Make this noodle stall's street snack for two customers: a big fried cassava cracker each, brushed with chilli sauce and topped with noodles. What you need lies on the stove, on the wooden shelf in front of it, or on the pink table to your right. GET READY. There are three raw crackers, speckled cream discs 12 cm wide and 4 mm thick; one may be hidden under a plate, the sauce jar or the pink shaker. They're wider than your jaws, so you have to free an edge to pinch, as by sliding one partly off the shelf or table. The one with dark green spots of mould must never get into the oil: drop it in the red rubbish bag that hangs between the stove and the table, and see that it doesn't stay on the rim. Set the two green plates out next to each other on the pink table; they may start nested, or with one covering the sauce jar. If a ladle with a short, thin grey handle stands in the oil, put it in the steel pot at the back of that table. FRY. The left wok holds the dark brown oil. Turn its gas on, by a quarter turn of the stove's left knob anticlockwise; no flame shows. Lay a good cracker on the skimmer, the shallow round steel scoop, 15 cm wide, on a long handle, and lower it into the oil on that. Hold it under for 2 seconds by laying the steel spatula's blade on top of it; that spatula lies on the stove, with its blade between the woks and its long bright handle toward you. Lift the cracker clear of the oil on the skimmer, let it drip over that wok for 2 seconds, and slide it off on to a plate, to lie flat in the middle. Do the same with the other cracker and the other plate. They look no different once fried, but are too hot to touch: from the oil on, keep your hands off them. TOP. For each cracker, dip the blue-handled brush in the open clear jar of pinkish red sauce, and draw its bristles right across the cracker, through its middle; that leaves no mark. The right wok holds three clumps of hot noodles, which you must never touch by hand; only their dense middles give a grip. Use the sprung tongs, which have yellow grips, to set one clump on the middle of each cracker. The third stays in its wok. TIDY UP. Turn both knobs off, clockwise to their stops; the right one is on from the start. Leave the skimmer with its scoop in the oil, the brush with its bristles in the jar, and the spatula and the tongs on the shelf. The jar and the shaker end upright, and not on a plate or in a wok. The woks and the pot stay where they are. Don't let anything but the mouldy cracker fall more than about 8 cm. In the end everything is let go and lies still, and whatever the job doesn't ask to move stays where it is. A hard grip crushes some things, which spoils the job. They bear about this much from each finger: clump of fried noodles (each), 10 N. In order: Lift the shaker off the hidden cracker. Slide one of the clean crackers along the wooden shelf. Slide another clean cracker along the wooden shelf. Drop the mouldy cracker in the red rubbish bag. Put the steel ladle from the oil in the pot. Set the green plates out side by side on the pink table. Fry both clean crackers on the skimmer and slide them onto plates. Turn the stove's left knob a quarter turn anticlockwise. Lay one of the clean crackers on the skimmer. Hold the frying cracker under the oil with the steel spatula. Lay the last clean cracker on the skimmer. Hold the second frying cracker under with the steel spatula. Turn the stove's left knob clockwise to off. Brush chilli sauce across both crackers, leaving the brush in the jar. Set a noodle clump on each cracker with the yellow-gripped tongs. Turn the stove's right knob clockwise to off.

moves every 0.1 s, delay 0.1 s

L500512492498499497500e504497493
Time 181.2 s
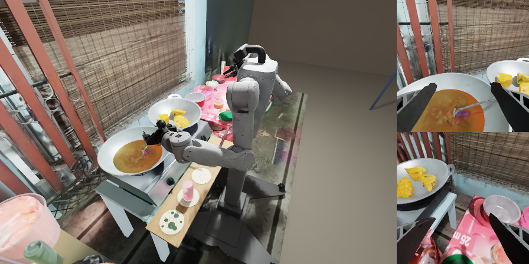C539 R548634588419559504504499600082e640638531 L444632418435525572574499567083e550655395

L501540470492497491500e513489477
L505570444486496483500e522477460
L513582427482495479500e525468452
L519573427482495480500e522465457
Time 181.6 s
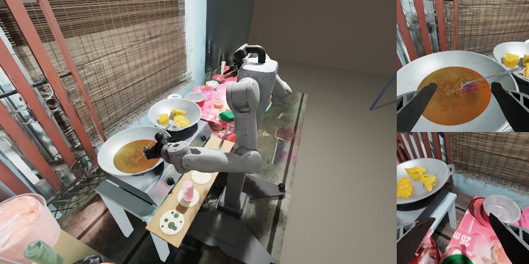C539 R548634588419559504504499600082e640638531 L445651404438543565571497570083e555650387

L518548447487497486500e514474471
L509520476494499494500e506488487
L502505493
L500500498
